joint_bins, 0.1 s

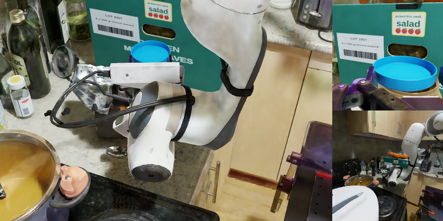R joints 19 32 -7 -128 -101 95 -20, 575 -145 191, 41 -91 4, -91 -41 0, 88. Camera 230 580 740, 29 -69 -67, -92 -39 0

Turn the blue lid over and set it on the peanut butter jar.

128 128 128 128 128 128 128 255
